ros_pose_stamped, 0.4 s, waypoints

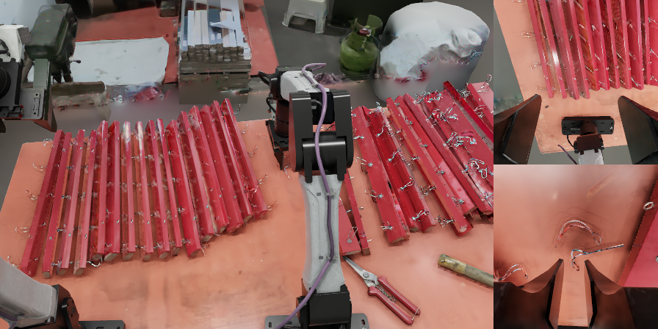R 420 -213 25, 3 0 -100, 13 -99 0, 23. L 278 274 320, 48 -2 -88, -3 -100 1, 87. Camera -182 -95 764, 63 -2 -78, -3 -100 0
right_pose: {position: {x: 0.4199, y: -0.2131, z: 0.0246}, orientation: {x: -0.998, y: -0.067, z: -0.015, w: 0.001}}
right_gripper: {position: 0.0230}
left_pose: {position: {x: 0.2782, y: 0.2740, z: 0.3204}, orientation: {x: 0.968, y: -0.012, z: 0.249, w: 0.009}}
left_gripper: {position: 0.0870}

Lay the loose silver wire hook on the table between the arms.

right_pose: {position: {x: 0.4150, y: -0.2123, z: 0.0144}, orientation: {x: -0.998, y: -0.067, z: 0.002, w: 0.000}}
right_gripper: {position: 0.0224}
